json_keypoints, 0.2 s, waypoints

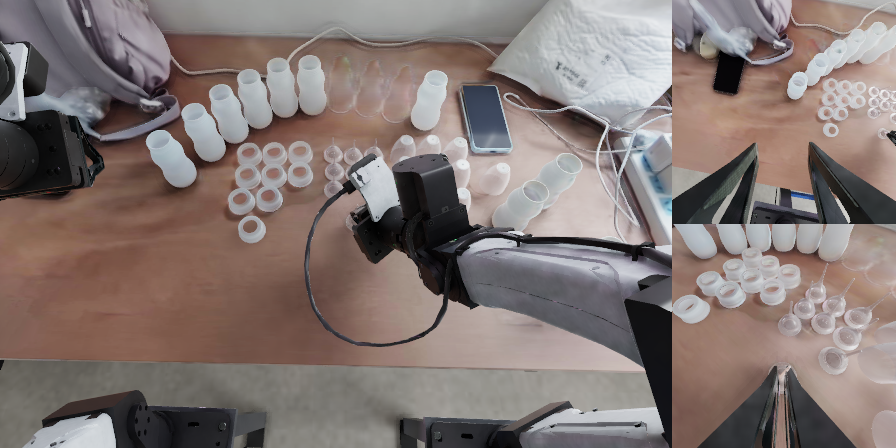R 323 -34 33, 53 50 -68, 67 -74 -2, 9. L 272 289 229, 49 11 -86, 21 -98 0, 52. Camera 50 -10 564, 43 2 -90, 4 -100 -1
{"right": {"points": [259.2, -94.5, 114.3, 313.3, -23.3, 33.1, 333.0, -44.9, 32.5]}, "left": {"points": [213.3, 275.5, 332.6, 279.9, 253.2, 228.8, 264.7, 323.8, 229.0]}}

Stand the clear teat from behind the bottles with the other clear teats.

{"right": {"points": [262.0, -94.2, 110.2, 319.4, -21.5, 32.6, 338.3, -42.3, 32.2]}, "left": {"points": [213.4, 275.5, 332.5, 280.1, 252.9, 228.7, 264.8, 324.2, 229.0]}}
